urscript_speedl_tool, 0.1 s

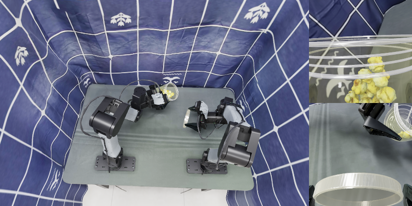R 190 817 401, -87 43 24, 28 3 96, 93. L 69 822 545, 81 21 55, 34 59 -73, 94. Camera 947, 1 86 51, 100 -1 0

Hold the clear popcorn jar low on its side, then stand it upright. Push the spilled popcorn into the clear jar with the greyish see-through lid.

speedl(in_tool([-0.020, 0.001, 0.002, 0.00, 0.00, 0.00]), a=5) # right
rq_move(39) # right
speedl(in_tool([-0.003, -0.002, 0.007, -0.19, 0.03, -0.37]), a=5) # left
rq_move(40) # left
